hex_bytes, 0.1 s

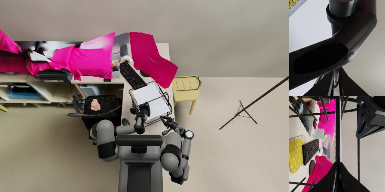R 147 1087 439, -80 -1 60, 1 -100 -1, 4. L 34 1019 525, 21 34 92, -19 -91 37, 6. Camera 1314, 1 87 50, 100 -1 0

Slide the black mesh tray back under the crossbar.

81A7F87D2800800800FFF800800800800800800FFF
